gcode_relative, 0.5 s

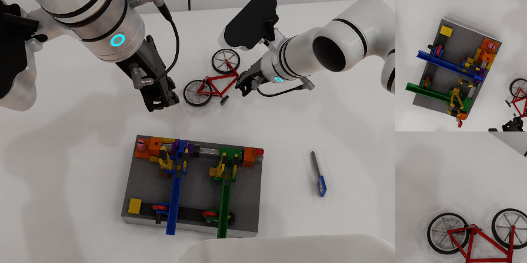R 512 -95 60, 41 23 -88, 67 -73 12, 5. L 361 44 290, 9 -28 -95, 99 16 5, 14. Camera 87 33 753, 42 -4 -91, -10 -100 0

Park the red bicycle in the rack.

T1 G91 G1 X-20.5 Y14.3 Z27.6 A8.0 B9.3 C-14.8 S0.0
T2 G91 G1 X0.0 Y0.0 Z0.0 A0.0 B0.0 C0.0 S13.5
